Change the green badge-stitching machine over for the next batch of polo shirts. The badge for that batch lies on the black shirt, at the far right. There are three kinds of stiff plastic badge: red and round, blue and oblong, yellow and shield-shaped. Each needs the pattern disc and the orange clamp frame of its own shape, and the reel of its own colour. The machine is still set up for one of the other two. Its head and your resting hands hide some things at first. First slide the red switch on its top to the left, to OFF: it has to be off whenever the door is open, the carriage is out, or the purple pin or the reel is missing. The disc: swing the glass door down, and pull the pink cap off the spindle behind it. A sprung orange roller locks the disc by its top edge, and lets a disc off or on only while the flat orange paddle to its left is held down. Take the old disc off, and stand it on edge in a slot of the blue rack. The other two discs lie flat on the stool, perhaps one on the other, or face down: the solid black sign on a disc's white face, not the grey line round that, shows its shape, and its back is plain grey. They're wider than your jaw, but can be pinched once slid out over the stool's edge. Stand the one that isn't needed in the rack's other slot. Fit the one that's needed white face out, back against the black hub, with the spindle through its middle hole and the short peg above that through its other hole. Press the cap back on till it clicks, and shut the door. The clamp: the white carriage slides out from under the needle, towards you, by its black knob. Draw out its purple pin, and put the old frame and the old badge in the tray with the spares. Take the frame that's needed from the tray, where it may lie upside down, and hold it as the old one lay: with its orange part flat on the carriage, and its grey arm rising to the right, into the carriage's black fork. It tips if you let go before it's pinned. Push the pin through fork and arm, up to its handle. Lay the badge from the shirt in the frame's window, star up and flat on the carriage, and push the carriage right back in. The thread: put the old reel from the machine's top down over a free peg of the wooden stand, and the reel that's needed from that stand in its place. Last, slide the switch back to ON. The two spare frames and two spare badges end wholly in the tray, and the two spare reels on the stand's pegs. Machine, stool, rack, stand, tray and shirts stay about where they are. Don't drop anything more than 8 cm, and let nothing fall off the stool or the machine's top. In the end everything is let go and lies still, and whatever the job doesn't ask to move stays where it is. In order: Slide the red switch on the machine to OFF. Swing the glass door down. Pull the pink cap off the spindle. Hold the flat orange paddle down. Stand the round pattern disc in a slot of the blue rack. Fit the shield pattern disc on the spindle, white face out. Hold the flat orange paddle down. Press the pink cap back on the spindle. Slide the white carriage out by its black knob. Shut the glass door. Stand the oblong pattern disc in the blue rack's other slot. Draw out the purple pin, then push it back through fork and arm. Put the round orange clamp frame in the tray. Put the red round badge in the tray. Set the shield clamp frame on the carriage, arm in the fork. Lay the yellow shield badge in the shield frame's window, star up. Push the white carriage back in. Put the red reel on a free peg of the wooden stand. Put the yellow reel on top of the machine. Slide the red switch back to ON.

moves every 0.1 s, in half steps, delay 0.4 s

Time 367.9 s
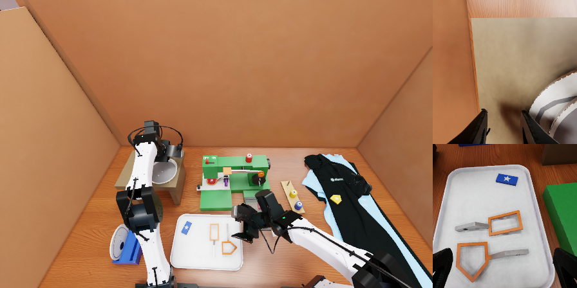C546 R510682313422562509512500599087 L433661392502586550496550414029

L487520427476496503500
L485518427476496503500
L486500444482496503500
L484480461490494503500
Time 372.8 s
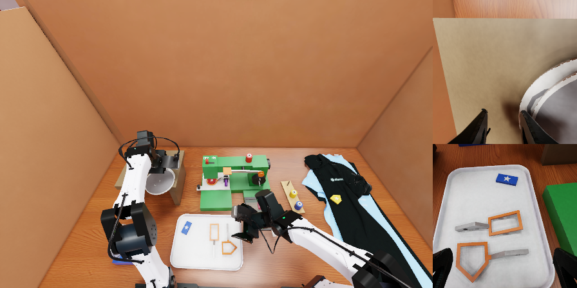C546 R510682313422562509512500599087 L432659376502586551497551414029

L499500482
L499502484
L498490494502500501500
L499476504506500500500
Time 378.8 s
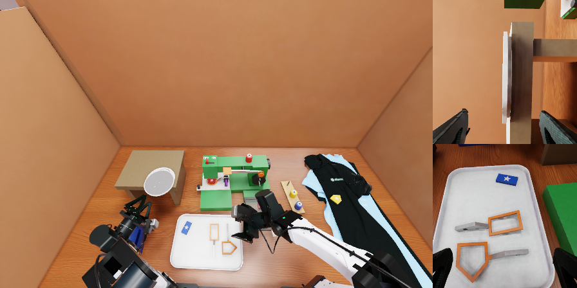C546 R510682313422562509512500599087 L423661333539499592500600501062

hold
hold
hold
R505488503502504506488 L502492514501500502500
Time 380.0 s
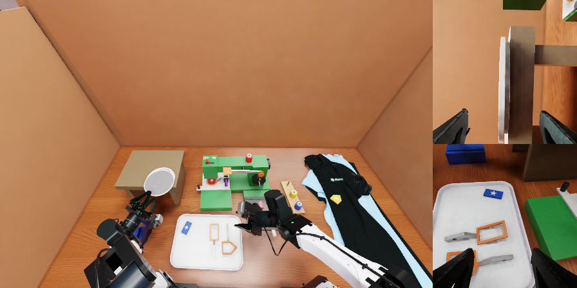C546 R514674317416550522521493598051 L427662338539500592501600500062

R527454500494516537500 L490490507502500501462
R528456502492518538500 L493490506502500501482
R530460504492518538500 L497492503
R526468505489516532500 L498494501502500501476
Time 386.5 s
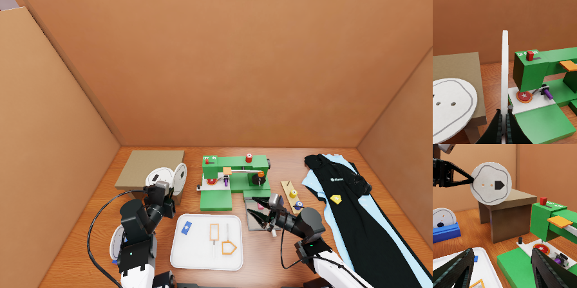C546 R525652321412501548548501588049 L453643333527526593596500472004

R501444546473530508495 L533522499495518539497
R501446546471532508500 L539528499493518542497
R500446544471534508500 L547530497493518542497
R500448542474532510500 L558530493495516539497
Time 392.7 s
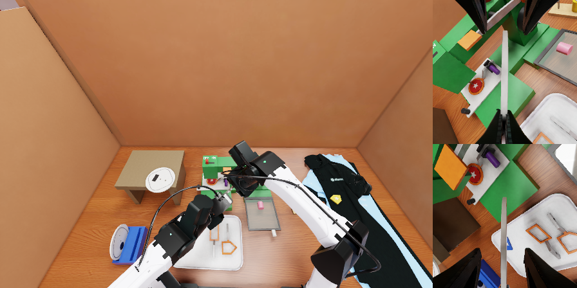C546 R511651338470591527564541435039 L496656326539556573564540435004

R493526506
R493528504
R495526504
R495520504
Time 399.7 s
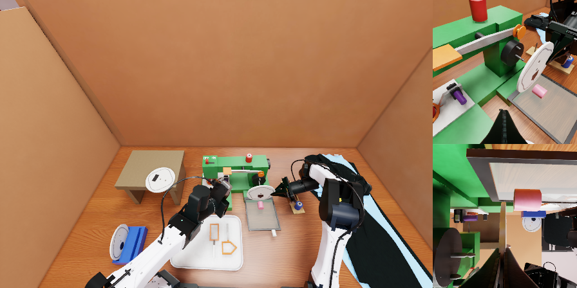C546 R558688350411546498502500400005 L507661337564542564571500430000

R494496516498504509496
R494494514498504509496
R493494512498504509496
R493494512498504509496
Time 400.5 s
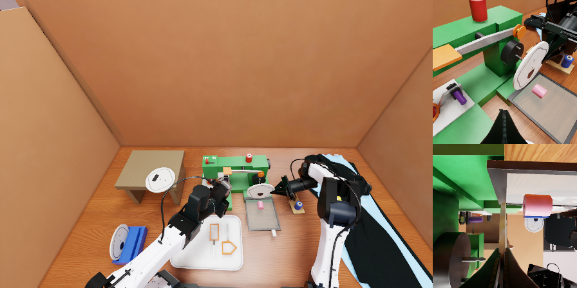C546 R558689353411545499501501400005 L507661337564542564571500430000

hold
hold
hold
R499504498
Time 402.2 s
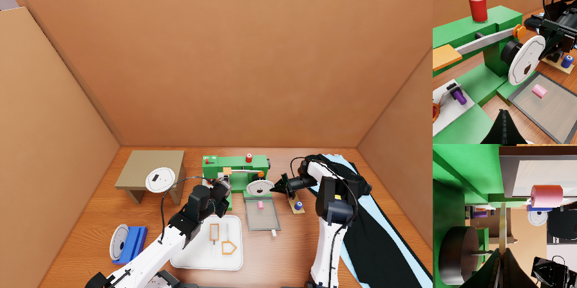C546 R558688356409540500499498400005 L507661337564542564571500430000

R507510504
R507510504
R507510504
R507510502
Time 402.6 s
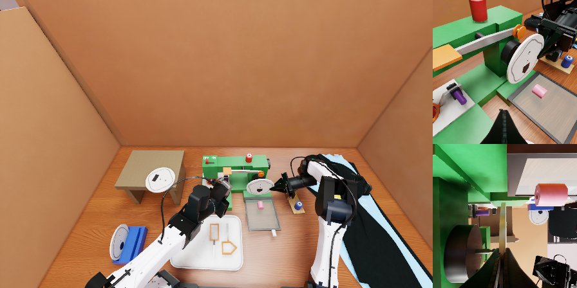C546 R558687357408540500499498400005 L507661337564542564571500430000

R507510502
R507510502
R506510500
R506510500
R506510500
R506510500
R506510500
R506510500
R509514502
R509520502
R509520502
R506518500
R506518500
R506520500
R506518500
R508520500
R508518498
R507512496
R507512496
R507512496
R507512496
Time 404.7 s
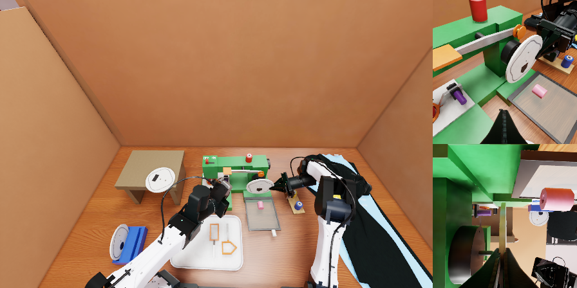C546 R558688358408539501500502400005 L507661337564542564571500430000

R507512496
R507512496
R507512496
R507512496
R507512496
R507512496
R507514496
R509516495
R509516495
R509516495
R509516495
R509516495
R509516495
R509516495
R509516495
R509516495
R509516495
R509516495
R509516495
R509516495
R509516495
R511518495
R511518495494502500496
R511518495494502500496
R511518495494502500496
R511520495494502500496
R511520495494502500496
R511518495494502500496
R511520495494502500496
R511520495494502500496
R511520495494502500496
R511520495493502498496
R511520495494502500496
R511520495494502500496
R511520495494502500496
R511520495494502500496
R513522494493502498496
R513524494493502498496
R513524494493502498496
R513522494494502500496
R513522494493502498496
R513522494493502498496
R513522494494502500496
R513522494493502498496
R513524494493502498496
R513522494493502498496
R513522494493502498496
R513522494493502498496
R513522494493502498496
R512522492493502498496
R512522492493502498496
R515524494491502498496
R515526494491502498496
R515526495493502498496
R515528495494502500496
R515526495494502500496
R515526495494502500496
R515526494494502500496
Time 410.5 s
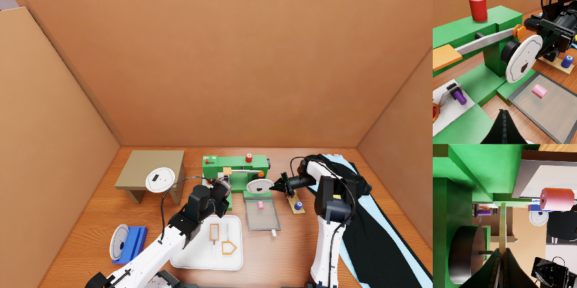C546 R558688358408539501500502400005 L507661337564542564571500430000

R515526494494502500496
R515526494494502500496
R515526495494502500496
R515528495495502497496
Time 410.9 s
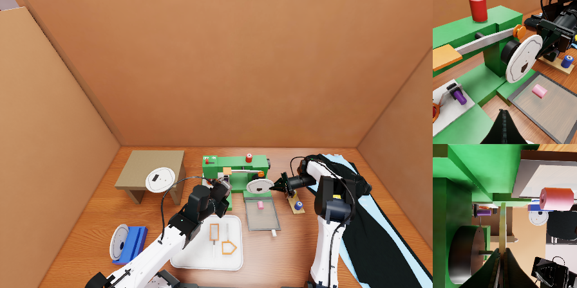C546 R558688358408539500500502400005 L507661337564542564571500430000

R515528495
R515526494494502500496
R513526494494502500496
R515528494493502498496
R515530495493502498496
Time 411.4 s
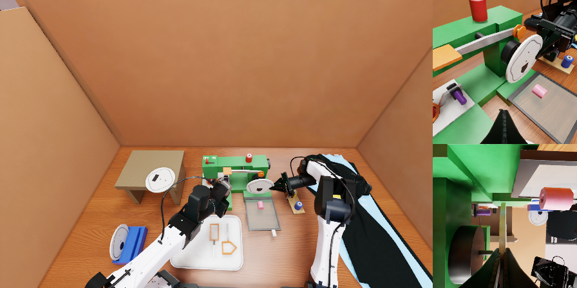C546 R558688358408539500500502400005 L507661337564542564571500430000

R515532495493502498496
R515532495493502498496
R515532495493502498496
R515532495493502498496
R515532495493502498496
R515532495493502498496
R515532495493502498496
R515532495493502498496
R515532495493502498496
R515532495493502498496
R515532495493502498496
R515532495493502498496
R515532495493502498496
R515532495493502498496
R517534495493502498496
R518538497495502497496
R517538495495502497496
R517536495493502498496
R517536495493502498496
R517536495495502497496
R517536495495502497496
R517536495493502498496
R517536495493502498496
R517536495493502498496
R517536495495502497496
R517536495495502497496
R517536495493502498496
R517536495493502498496
R517536495495502497496
R500500500500500500496
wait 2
R502502501
R501498496499500498496
R499492488498500494496
R498492486498500492496
R497492484499500488496
R499492482496500487496
R499490482495500485496
R501488481495500485496
R501484481494500485496
R506486486495502485496
R512486490495502485496
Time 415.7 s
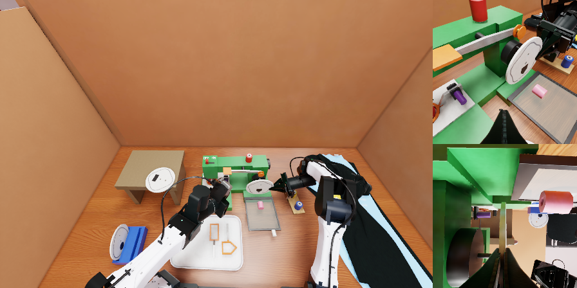C546 R558689358409541501500502400005 L507661337564542564571500430000

R512484492495502485496
R512484492496502487496
R512482492497502488496
R510482493497504488496
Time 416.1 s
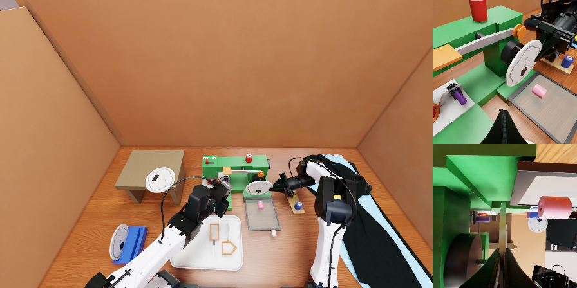C546 R557690358410544500501502400005 L507661337564542564571500430000

R510482493497502488496
R510482493497502488496
R508480493500502492496
R505478494
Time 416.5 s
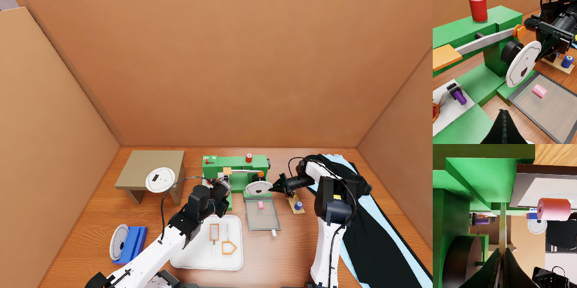C546 R557691357411545500501502400005 L507661337564542564571500430000

R502478499
R501482502505502503496
R501490502
R501494502
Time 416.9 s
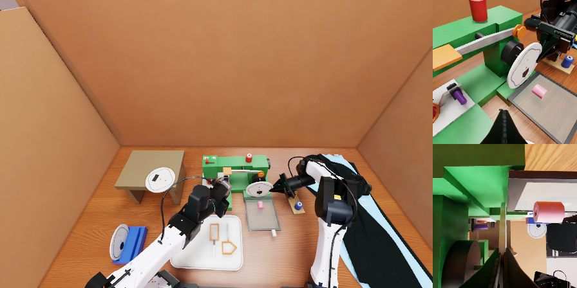C546 R558691356414550499501499400005 L507661337564542564571500430000

R501494502
R499494502
R499496502
R499496502
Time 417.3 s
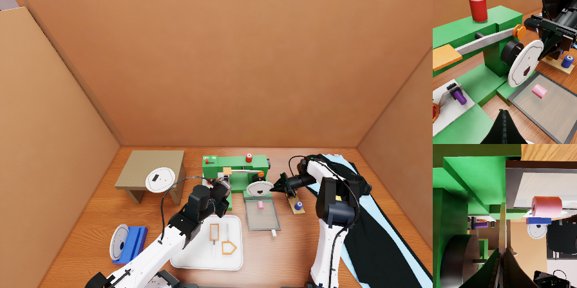C546 R558689356414551499500499400005 L507661337564542564571500430000

hold
hold
hold
hold
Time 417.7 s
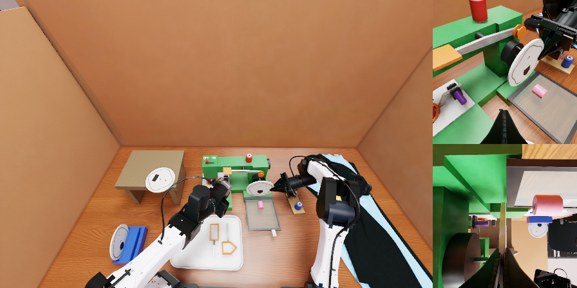C546 R558689356413550500500499400005 L507661337564542564571500430000

R503496503
R504494507
R505494509
R503496512
R504496513
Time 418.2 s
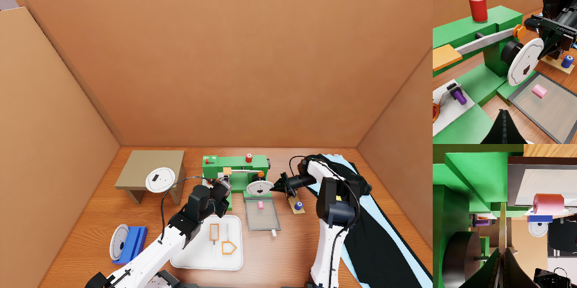C546 R558688356413550500500500400005 L507661337564542564571500430000

R504496513
R504496513
R502498514
R503500510
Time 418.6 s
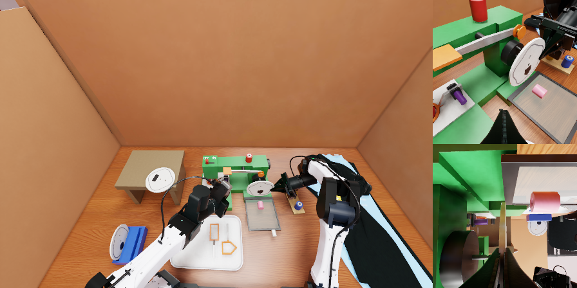C546 R558688356413549499500498400005 L507661337564542564571500430000

R501504504
R501506502
R500508500
R500508500
R500508500
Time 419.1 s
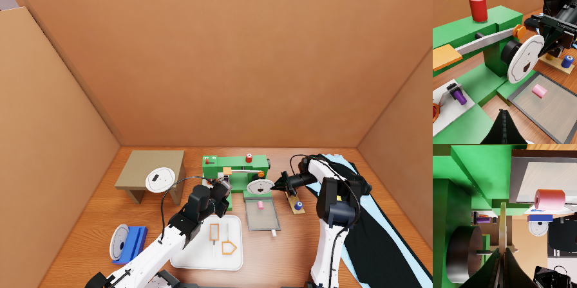C546 R559687357413550501500501400005 L507661337564542564571500430000

R500508500
R500506500
R500508500
R500508500
R499506498
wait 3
R498504501
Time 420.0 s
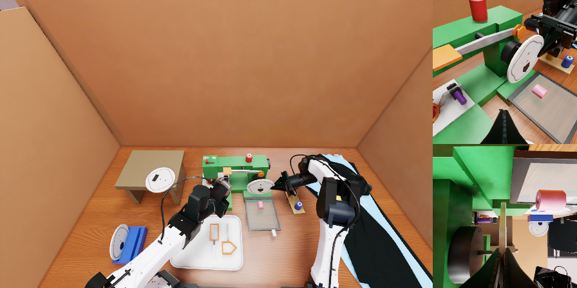C546 R559687357413550501500501400005 L507661337564542564571500430000

R498506499
R498504499
R498504499
R498504499
R498504499
R498504499
R498504499
R497504497
R497504497
R497504497
R497504497
R497504497
R499504496
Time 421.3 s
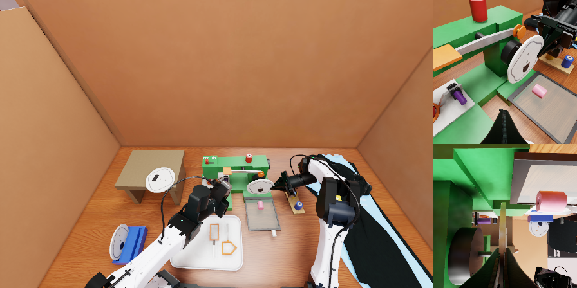C546 R559687358413550501500501400005 L507661337564542564571500430000

R499502496
R499502496
hold
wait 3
R501498504
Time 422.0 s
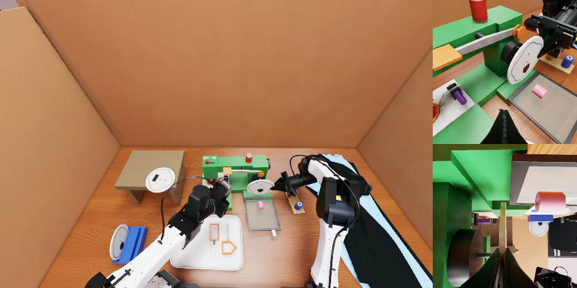C546 R559688357413550500499500400005 L507661337564542564571500430000

R502498506504500499496
R502498508
R502496506
R501496504
R501496504
R500494508
R501490512
R501496512
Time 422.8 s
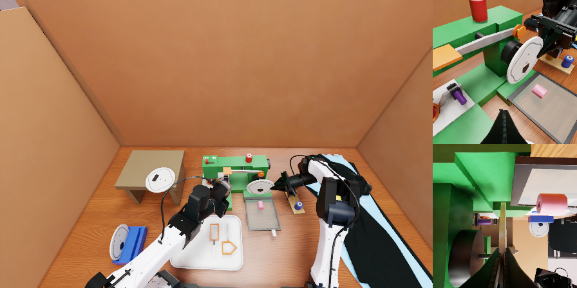C546 R559688358413550501499501400005 L507661337564542564571500430000

R501498512500500500496
R501498512
R501494512
R500492513
R500490513
R501490512
R501490512
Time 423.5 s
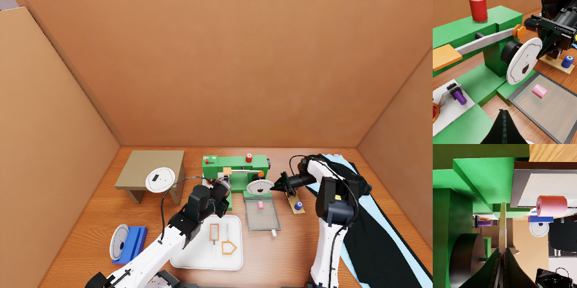C546 R559689358413550500499499400005 L507661337564542564571500430000

R499490511
R499490511
R498490509
R498490509
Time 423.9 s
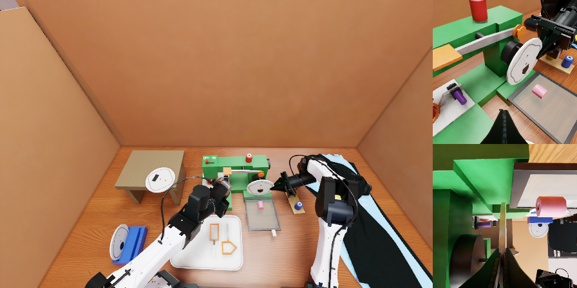C546 R559689358414551499500498400005 L507661337564542564571500430000

R498492507
R498492507
R496492507
R496492507
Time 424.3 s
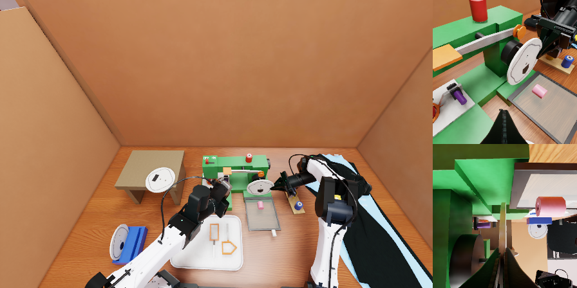C546 R559689358414551499501499400005 L507661337564542564571500430000

R497492505
R498492507
R498492507
R498492507
R498490501502500506496
R499488496502498506496
R497488497504498505496
R498490499504498505496
R497492497
R499492496
R499494496
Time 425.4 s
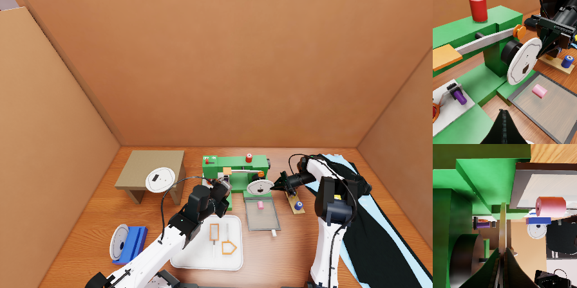C546 R559689358414551498502499400005 L507661337564542564571500430000

R499494496
R499496496
R501498498
R504504493
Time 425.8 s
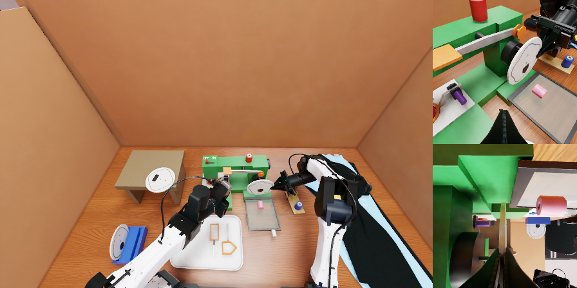C546 R559688358414551498502500400005 L507661337564542564571500430000

R504504493
R504504493
R502504493
R502504493
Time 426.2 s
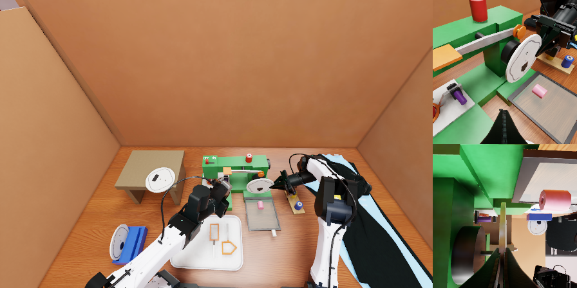C546 R558687359412548499502501400005 L507661337564542564571500430000

R501506498499500496496
R502506499
R501506502499502496496
R499508504
R501506504
R500506500
R500506500
R501506502
R500506500
R500506500
R499504498
R499504496
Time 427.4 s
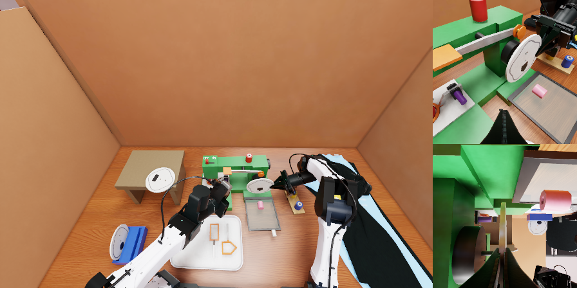C546 R559687359413548500501501400005 L507661337564542564571500430000

R499504496
R499504496
R499504496
R499504496
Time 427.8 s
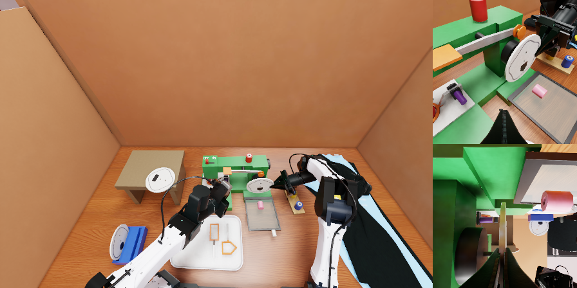C546 R559687359413549500500501400005 L507661337564542564571500430000

R499502496
R499502496 L506478515498494501500
R501502496498500501496 L514454527497490503500
R503502497 L513444538491480505500
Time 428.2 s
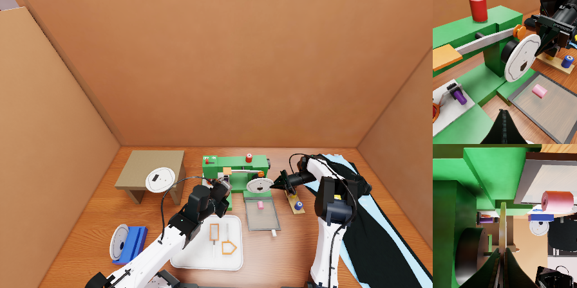C546 R559688359413549500500501400005 L507661337564542564571500430000

R504502499501500502496 L513444538487474506500
R502502501 L508458533482468509500
R503502503501500504496 L504466534478464511500
R501502504 L497464553480462510500
R502504506502500506496 L492462573482460509500
